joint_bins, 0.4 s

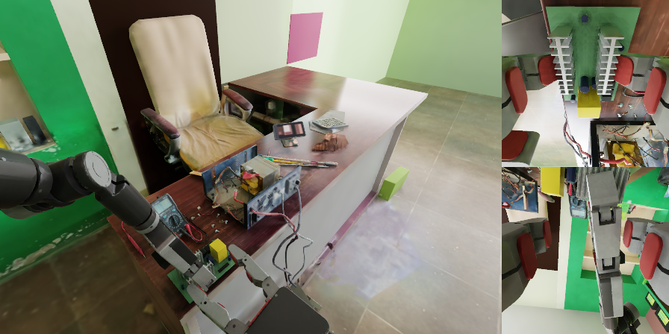R joints -134 112 -148 112 1 -13 -56, 394 89 109, 69 73 -3, -73 68 -12, 106. L joints -61 103 87 -104 -35 -35 61, 440 145 36, 21 -20 -96, 72 70 1, 50. Torso joints 64. Base. Camera 73 2 636, 82 0 -58, 0 -100 0

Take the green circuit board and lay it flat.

146 118 124 147 89 90 130 255 132 127 127 128 125 135 129 5 128 128 128 128
